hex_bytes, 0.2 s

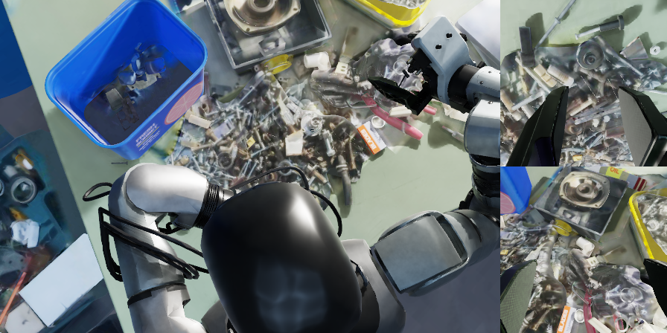R 201 812 318, -61 59 53, 68 5 73, 82. L 47 961 114, 0 100 1, -90 0 -43, 37. Camera 1016, 0 98 20, 100 0 0

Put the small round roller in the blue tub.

8008008008008008000008267F58247F280383C886
